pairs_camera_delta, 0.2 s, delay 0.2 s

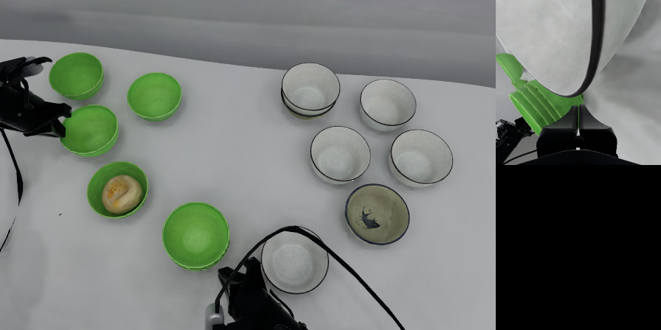R -37 189 687, -54 -34 77, -7 93 36, 0. L -364 -68 770, 21 25 95, -97 15 18, 3. Camera 751, 0 -41 -91

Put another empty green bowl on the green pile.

R: rotation rx=+0.0 ry=-0.1 rz=-0.1 | L: position x=+41 y=-10 z=-59 rotation rx=+0.8 ry=+0.3 rz=+1.5 grip=-3
